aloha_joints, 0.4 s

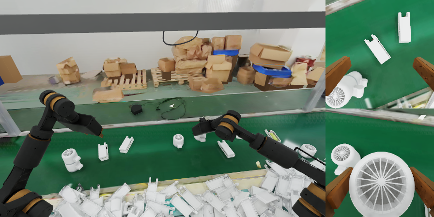R joints 154 -85 28 72 33 -72 -142, 671 -183 120, 61 20 -77, 32 -95 0, 59. L joints -129 -89 116 -105 -14 114 -18, 589 331 172, 41 -11 -90, -26 -97 0, 72. Base. Camera 54 1 654, 84 1 -54, 1 -100 -1
[-2.243, -1.553, 2.031, -1.830, -0.241, 1.985, -0.316, 1.00, 2.692, -1.475, 0.491, 1.252, 0.573, -1.250, -2.476, 0.81, 0.000, 0.000, 0.000]

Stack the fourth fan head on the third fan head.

[-2.243, -1.553, 2.032, -1.830, -0.241, 1.984, -0.316, 1.00, 2.676, -1.519, 0.539, 1.235, 0.527, -1.274, -2.496, 0.67, 0.000, 0.000, 0.000]
